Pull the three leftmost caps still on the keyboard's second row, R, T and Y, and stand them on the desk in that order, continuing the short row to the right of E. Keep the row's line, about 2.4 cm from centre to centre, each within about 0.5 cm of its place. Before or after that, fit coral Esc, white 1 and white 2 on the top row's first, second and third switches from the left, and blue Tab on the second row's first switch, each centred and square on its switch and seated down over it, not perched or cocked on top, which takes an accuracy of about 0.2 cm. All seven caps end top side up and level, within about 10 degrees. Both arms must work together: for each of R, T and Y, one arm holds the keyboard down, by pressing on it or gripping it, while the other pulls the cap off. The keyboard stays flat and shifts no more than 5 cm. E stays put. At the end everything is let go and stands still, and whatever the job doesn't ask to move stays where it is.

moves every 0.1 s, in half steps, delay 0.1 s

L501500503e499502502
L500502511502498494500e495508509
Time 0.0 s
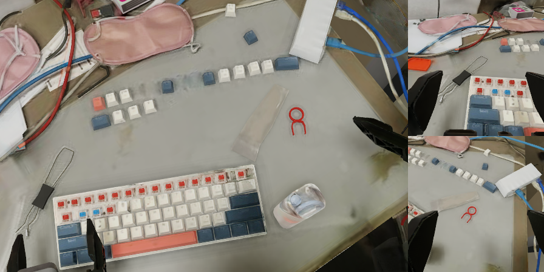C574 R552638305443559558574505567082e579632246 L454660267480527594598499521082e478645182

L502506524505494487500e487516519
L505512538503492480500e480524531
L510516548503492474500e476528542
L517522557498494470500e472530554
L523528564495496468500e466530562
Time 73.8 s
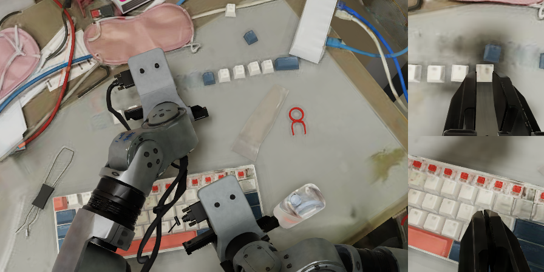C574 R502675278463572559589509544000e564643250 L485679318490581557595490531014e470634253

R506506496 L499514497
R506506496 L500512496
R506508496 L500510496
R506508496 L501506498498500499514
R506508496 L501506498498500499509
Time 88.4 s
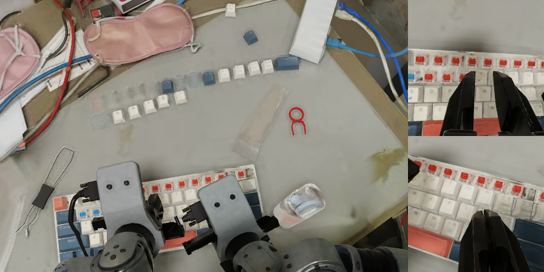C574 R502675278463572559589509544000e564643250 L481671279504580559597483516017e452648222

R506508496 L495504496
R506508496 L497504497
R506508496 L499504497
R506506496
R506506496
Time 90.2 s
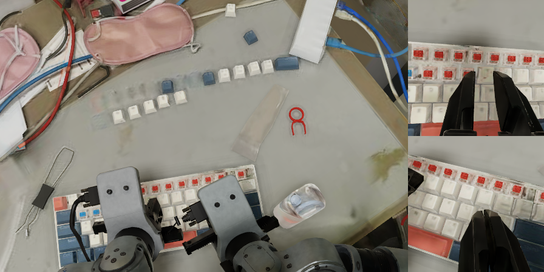C574 R502675278463572559589509544000e564643250 L481675278504581559597483517017e452649219

R506508496
R506508496
R506508496
R506508496
R506508496
R506508496
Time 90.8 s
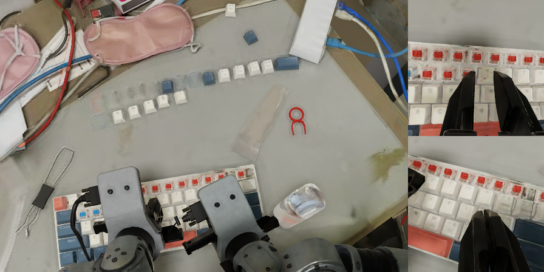C574 R502675278463572559589509544000e564643250 L481675278504581559597483517017e453649219

R506508496
R506508496
R506506496
R506506496
R506508496
R506508496
R506508496 L500500500500500500489
R506508496 L500500500500500500489
R506508496 L500500500500500500493
R506508496 L498500499500500500493
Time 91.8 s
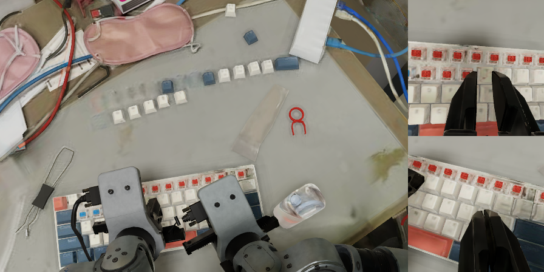C574 R502675278463572559589509544000e564643250 L481675278504581559597483517013e453649219

R504508495 L498500499500500500493
R506508496
R506506496
R504506495 L500496500
R506508496 L500492500
R506508496 L500482500
R504508495 L498476499
R506508496 L499466502508500501490
R506508496 L500460504515500501490
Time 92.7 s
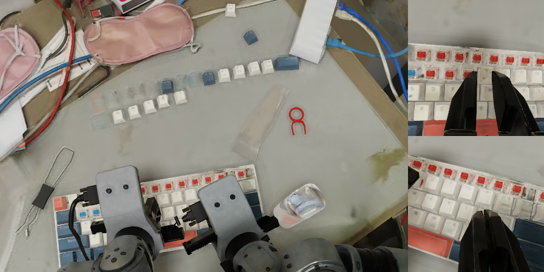C574 R502675278463572559589509544000e564643250 L481672278502580559597484518013e452648220

R506506496 L504460512523508502490
R506506496 L506466519526518503490
R506508496 L512470536529526502490
R506508496 L518472549532530501490
R506508496 L525478567530530500490
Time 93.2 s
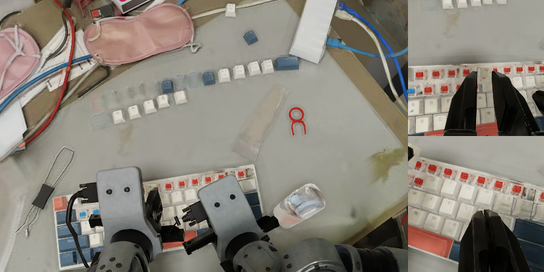C574 R502675278463572559589509544000e564643250 L484665283513568572598481500013e450647221

R506508496 L526486575525526501490
R506508496 L522494557516518502490
R506508496 L522502555510510502490
R506508496 L525504565507506498490
R506506496 L524502558507504498490
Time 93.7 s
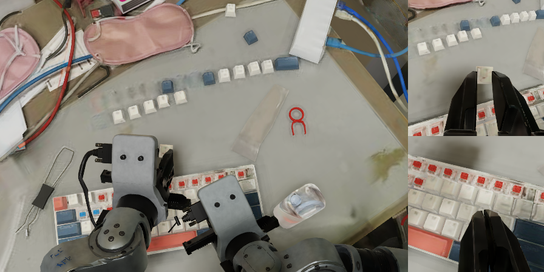C574 R502675278463572559589509544000e564643250 L489663297523558578597482484013e452645229

R506506496 L517514557499498502490
R506508496 L521516563495494502490
R506508496 L519512558495492502490
R506508496 L516522550489486502490
R506508496 L514524548487484501490
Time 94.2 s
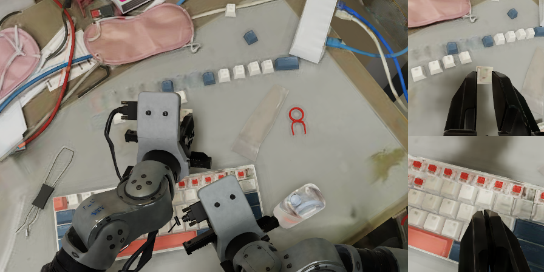C574 R502675278463572559589509544000e564643250 L493667309520561577598483489013e459644239

R506508496 L516524549485482501490
R506508496 L503518533490486503490
R506508496 L501516526490486503490
R506508496 L504512525491486501490
R506508496 L508512524489486500490
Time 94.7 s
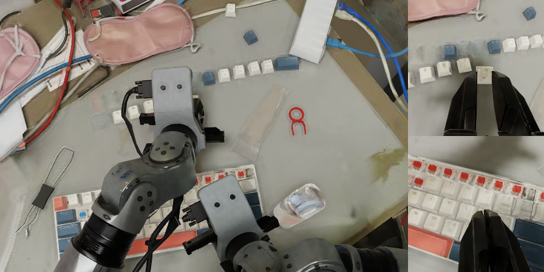C574 R502675278463572559589509544000e564643250 L497672316511568572598483501013e467641246

R506506496 L501508522491486501490
R506506496 L502506518491488501490
R506508496 L503504516492486499490
R506508496 L503506514490484498490
R506508496 L503506514488484498490
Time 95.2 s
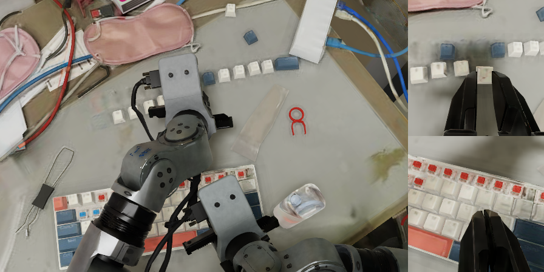C574 R502675278463572559589509544000e564643250 L497675318504574567598483513013e472638250

R506508496 L500502511492488499490
R506508496 L499498508496492499490
R506508496 L502494505
R506508496 L506490507
R506508496 L508488507
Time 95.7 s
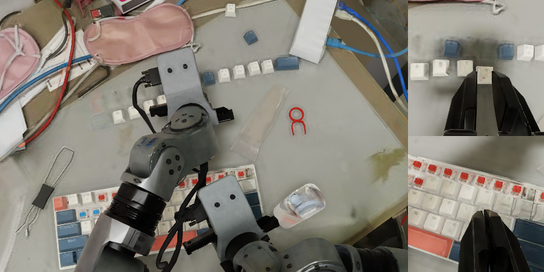C574 R502675278463572559589509544000e564643250 L496677319500577563597484520013e475635252

R506506496 L508488507
R506506496 L504490506
R506508496 L503494503
R506508496 L504496501
R506508496
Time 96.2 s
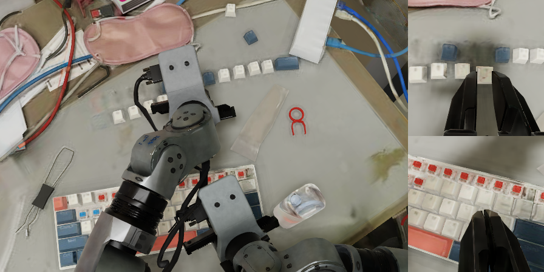C574 R502675278463572559589509544000e564643250 L497675320500577564597483519013e476634253

R506508496
R506508496
R506508496
R506508496
R504508495 L499508508
R504508495 L498518516
R506508496 L493524512
R506506496 L490526505
R506506496 L491520501
R506508496 L496518500
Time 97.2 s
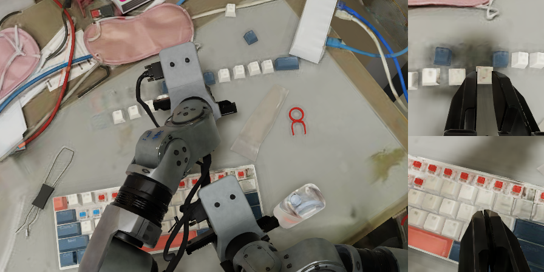C574 R502675278463572559589509544000e564643250 L498679322502577564596482520013e478633254

R506508496 L496514500
R506508496 L496512500
R506508496 L495506502
R506508496 L496504500
R506506496 L496502500500502504514
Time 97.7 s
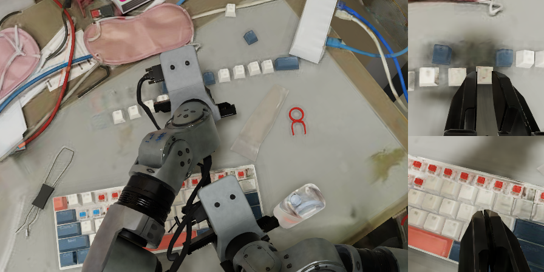C574 R502675278463572559589509544000e564643250 L498680322502577564596482520013e478632254

R506506496 L496502499500502504506
R506508496 L498502499
R506508496 L498500499
R506508496 L498496499
R506508496 L500490500
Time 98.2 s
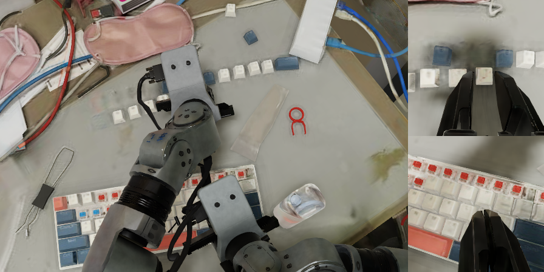C574 R502675278463572559589509544000e564643250 L497680322501577564597483519019e478632254

R506504496 L500484500
R506498496 L502480501
R505490493 L502476501
R505484493 L503476499
R503478499499498502500 L503470497
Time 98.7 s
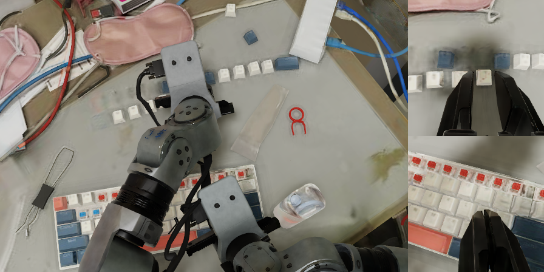C574 R503674277465575557589507545000e564643251 L497676322499576564597485518019e477633254

R499472508504498506500 L500468494498498499500
R497462514508496507500 L497460480499498502500
R496456516510496508500 L489460466497496503500
R496460511510496508500 L487460459499496502500
R495470509507498509500 L484462458499496502500
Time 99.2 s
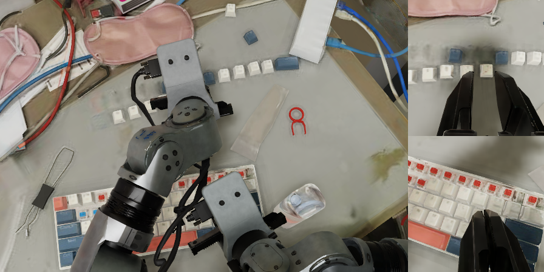C574 R504669278462572558588508547000e566642252 L494669317495577563597489521019e474635252

R495480507506498507500 L490472464499498502500
R498484506504500506500 L491478471
R497488503 L495488483
R496488505 L499496491
R496490505
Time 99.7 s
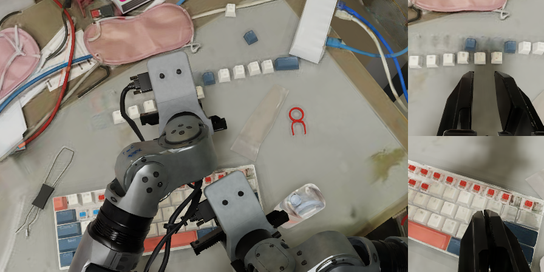C574 R504668279461571559587508548000e566641253 L493665312493577564597491522019e472639249

R496490505
R496490505
R499494504
R499496502
hold
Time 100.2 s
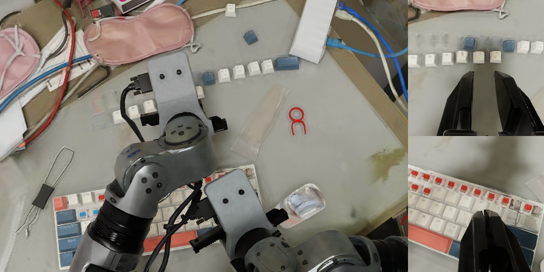C574 R503667279460569560587509548000e566641253 L493665312493577563597490522019e472639249

hold
hold
L504504508
L509506516
L514518531501502498500
L520526539
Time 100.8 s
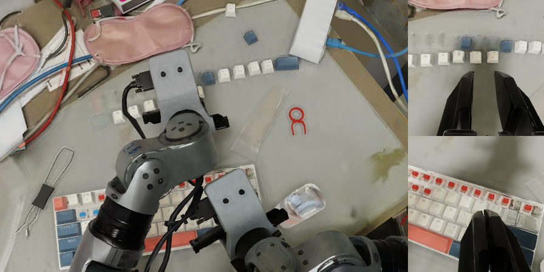C574 R503667279460569560587509548000e566641253 L495666314496578563597488521019e473637250

L517538540501502498500
L513542535501500498500
L507542528503500499500
L502526518
L498522512
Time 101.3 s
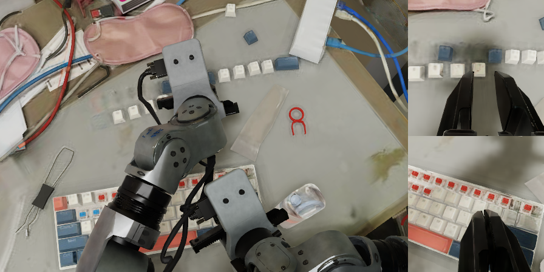C574 R503667279460569560587509548000e566641253 L498674320499578563597484520019e477633253

L498518510504502501500
L501518509
L499514508
L500510506502502501500
L498510506
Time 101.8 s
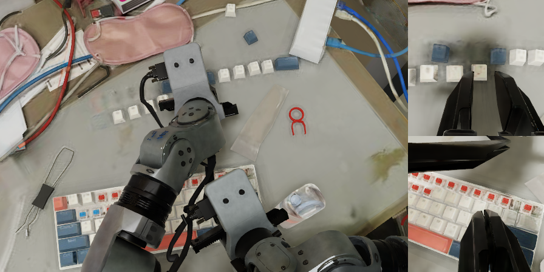C574 R503667279460569560587509548000e566641253 L499678321501578563596483520019e478632254

L498508506
L496508505
L498508506
L499506504
L499502504
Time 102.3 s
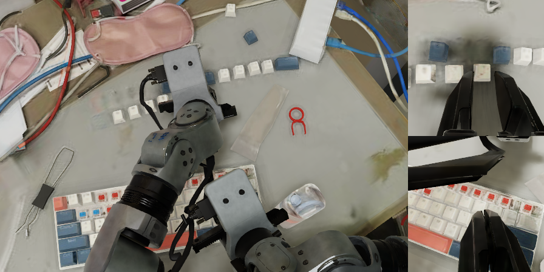C574 R503667279460569560587509548000e566641253 L499681322502578563596482520019e479632254

L497498503
L497500503
L499498504
L499498504
L499496504
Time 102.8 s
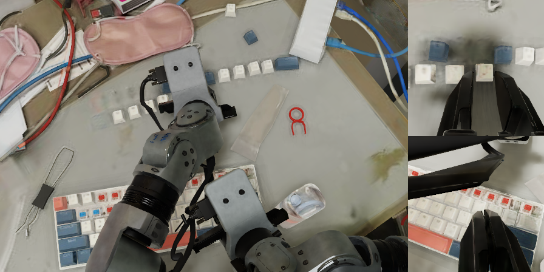C574 R503667279460569560587509548000e566641253 L498681322501577563597483520019e479632254

hold
hold
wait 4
L496500499
L494500498
L492500497
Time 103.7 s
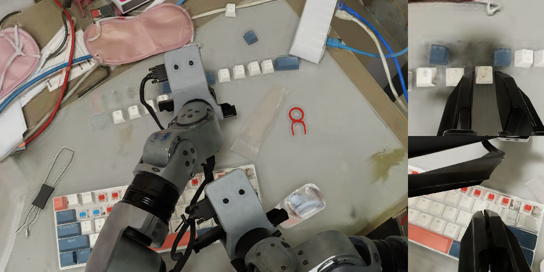C574 R503667279460569560587509548000e566641253 L498680322501577564597483519019e479632254

L491504497
L493504495
L495504496
L498504495
L498504495
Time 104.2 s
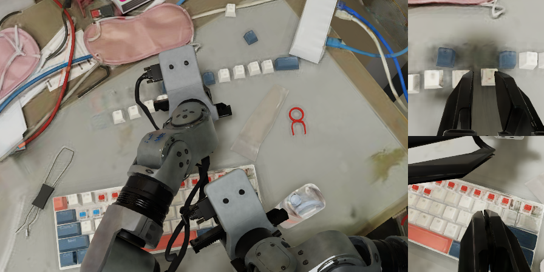C574 R503667279460569560587509548000e566641253 L496680322500576564597484519019e478633254

L499504497
L499504497
L499504497
hold
hold
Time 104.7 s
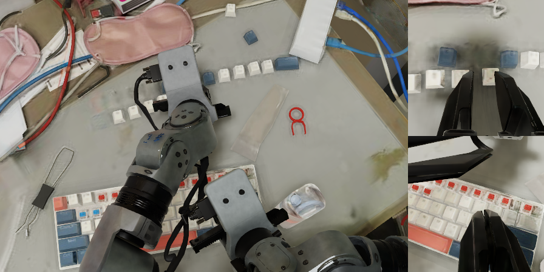C574 R503667279460569560587509548000e566641253 L496680322500577564597484519019e478632254

hold
L501498498
L503496499
L511494500
L516496504
L514496503
L507500505
L500502504
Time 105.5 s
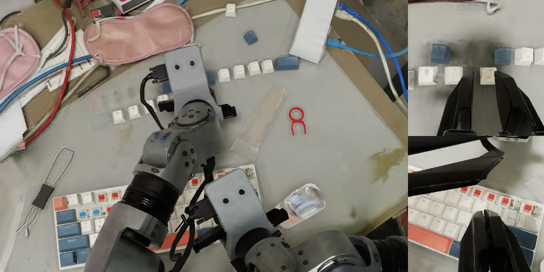C574 R503667279460569560587509548000e566641253 L498680322500577564597485519019e479632254

L500504504
L499506502
L498506499
L493506495
L491506495
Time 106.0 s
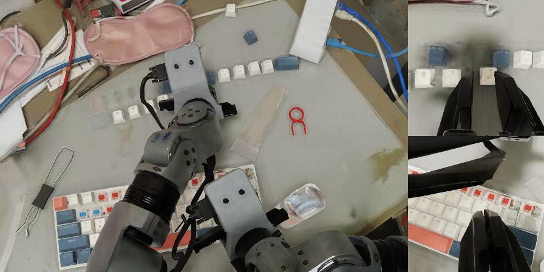C574 R503667279460569560587509548000e566641253 L498680322501576564597482519019e479631254

L494508493
L489508494
L491508495
L493508495
L493508495
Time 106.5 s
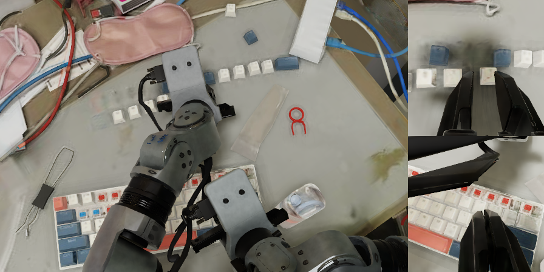C574 R503667279460569560587509548000e566641253 L498680322502576565597482518019e478633254

L494508493
L494506493
L493508495
L495508496
L495506496
L495506496
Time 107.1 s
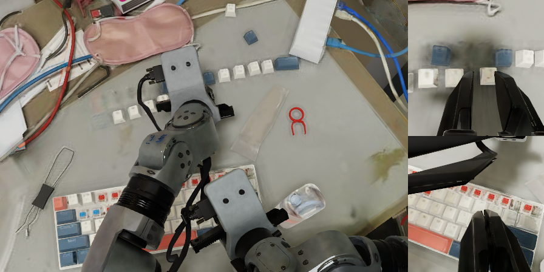C574 R503667279460569560587509548000e566641253 L498681322502576565597482518019e478633254

L497506497
L497504497
L497504497
L499504497
L497504497
L497504497
L499504497
L497504497
L497504497
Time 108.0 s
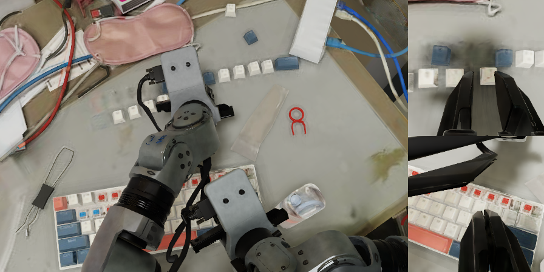C574 R503667279460569560587509548000e566641253 L498681322502576565597482518019e478633254

hold
L499504497
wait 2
L504496501
L508490503
L509486503
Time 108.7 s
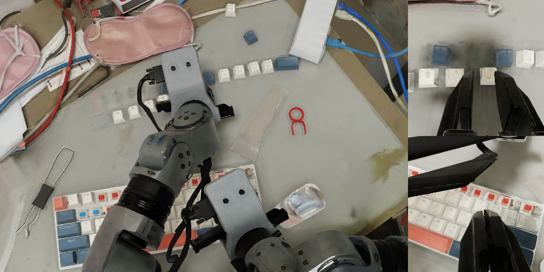C574 R503667279460569560587509548000e566641253 L498680322501576564597483519019e478633254

L509482503
L514484503
L519486505504502495500
L518488509506502496500
L516490508504502495500
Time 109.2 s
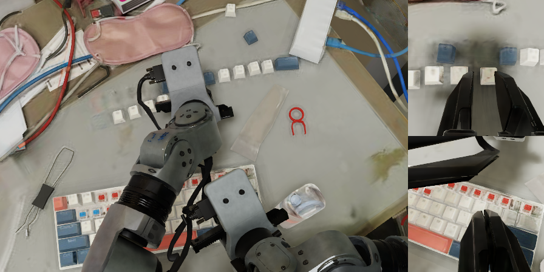C574 R503667279460569560587509548000e566641253 L497680321498578563597486520019e479632254

L516490508504502495500
L514490507504502495500
L512490507504502495500
L514490507504504495500
L515490506504504495500
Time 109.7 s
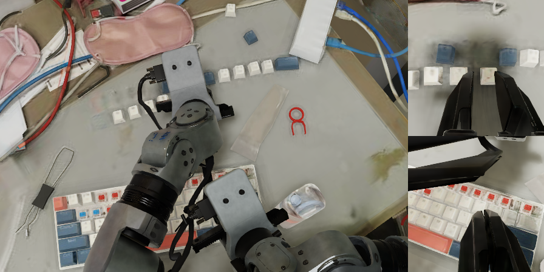C574 R503667279460569560587509548000e566641253 L497680322498578563597486520019e479632254

L513490505
L511490504
L507492505
L504492506
L502492505
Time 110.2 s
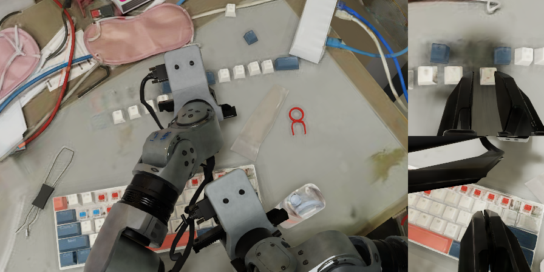C574 R503667279460569560587509548000e566641253 L498680322501577563597484518019e479632254

L500492504
L500494504
L499496504
L497498503
hold
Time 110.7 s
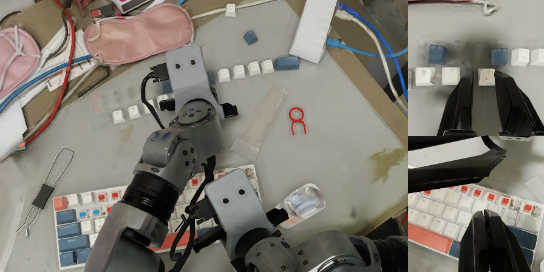C574 R503667279460569560587509548000e566641253 L499680322501577564597483518019e479632254

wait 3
L504498500
L510496497500504500500
L510498497
L510498497
L506506496
L506510496
L503514497
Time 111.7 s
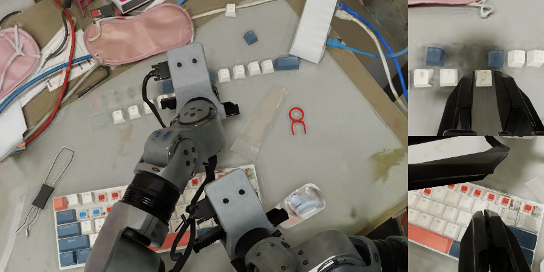C574 R503667279460569560587509548000e566641253 L500679322502577564597483517019e479631254

L503514499
L503508499
hold
hold
hold
